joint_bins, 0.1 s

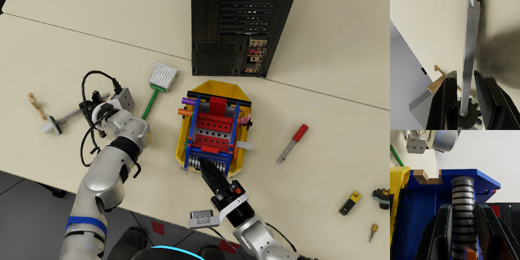R joints -48 -66 77 -37 -28 23 -21, 272 14 168, 60 80 2, -2 -1 100, 21. L joints -68 24 -62 65 0 71 -16, 355 336 20, 22 78 -59, -49 -44 -76, 17. Camera 81 -28 942, 31 10 -95, 30 -96 0

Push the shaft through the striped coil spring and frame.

128 128 128 128 128 128 128 0 129 129 128 125 128 129 128 71
